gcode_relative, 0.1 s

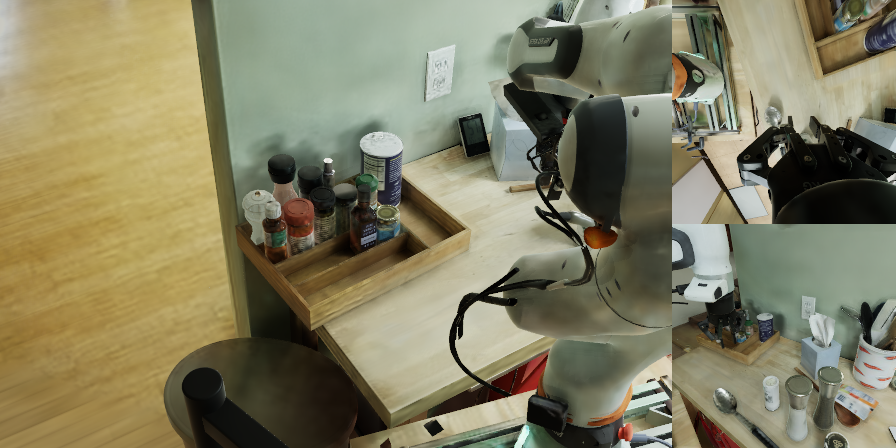R 322 -100 205, 1 10 -99, 100 -4 1, 36. Camera -539 495 984, 73 -19 -66, -26 -97 -1

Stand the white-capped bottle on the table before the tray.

G91 G1 X4.4 Y13.7 Z-0.3 A-0.1 B0.0 C-0.8 S35.4
